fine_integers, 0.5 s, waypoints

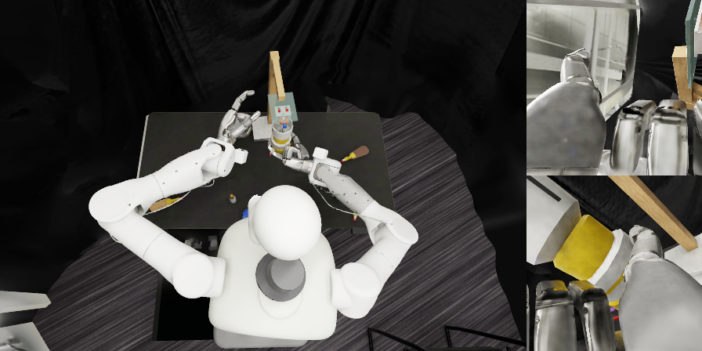R 530 6 287, 86 44 24, 47 -88 -6, 79, tips -52 -57 202, -51 -150 201, -17 -80 100, 3 -81 93, 21 -87 83. L 515 101 500, 35 -85 39, 92 24 -31, 91, tips -49 53 200, -50 161 198, -13 80 100, 8 81 93, 26 87 83. Camera 1 43 1275, 35 2 -94, 9 -100 1
53046,642,28656,-16784,-3468,-21130,7926,-5242,-5696,20246,-5084,-15045,20125,-1713,-7990,9970,301,-8131,9340,2139,-8680,8276,51537,10138,50042,5171,11656,-13323,9132,-4890,5337,19963,-5005,16121,19822,-1252,7981,10032,758,8114,9344,2556,8704,8251

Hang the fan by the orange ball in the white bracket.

53762,933,28625,-16787,-3512,-21108,3637,-5247,-5685,20244,-5086,-15050,20124,-1712,-7988,9972,301,-8131,9340,2139,-8680,8276,51513,10132,50015,5188,11641,-13312,9355,-4881,5358,19967,-4982,16072,19836,-1252,7981,10032,754,8120,9338,2556,8705,8251
